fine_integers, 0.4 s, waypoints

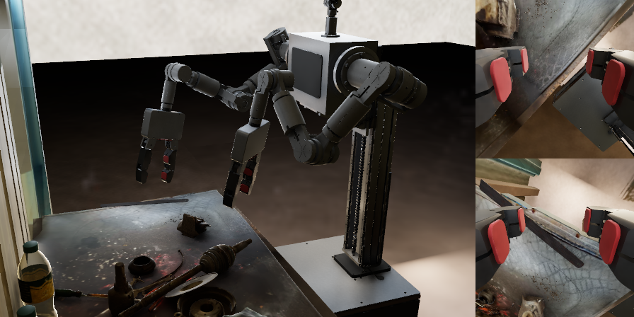R 682 -315 71, 24 12 -96, -86 -43 -27, 106. L 436 37 108, 15 -18 -97, -76 -65 0, 106. Base. Camera 963 1602 856, -30 -89 -34, -95 32 0
68204,-31494,7125,-24680,15332,-2063,10600,43569,3687,10781,27516,-12583,3208,10600,0,0,0

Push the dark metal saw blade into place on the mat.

68207,-31489,7129,-24721,15305,-2050,10600,43572,3681,10798,27632,-12635,3097,10600,2066,388,0
